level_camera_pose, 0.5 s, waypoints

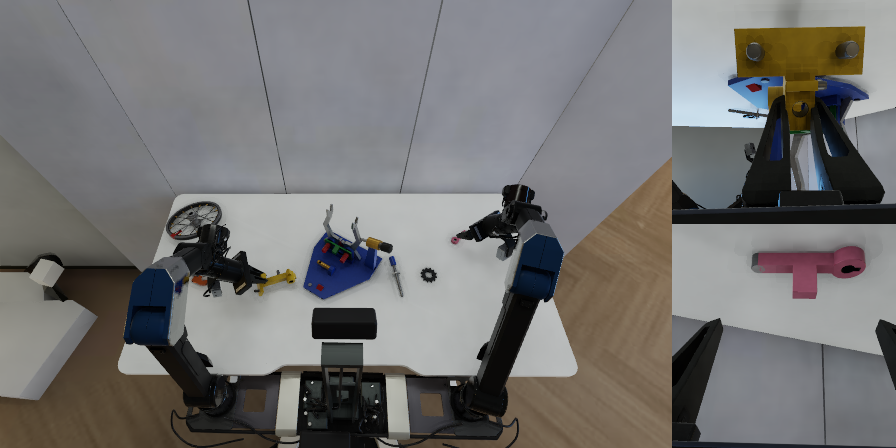R 406 887 595, -28 84 46, -85 0 -53, 96. L -211 874 427, 62 76 18, -29 2 96, 16. Camera 951, -1 82 57, 100 1 0
R602722399472584546415500447096 L447719357562576518471502596016

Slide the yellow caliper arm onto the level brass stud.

R602722399472584546415500447097 L453706359547582532504461592000
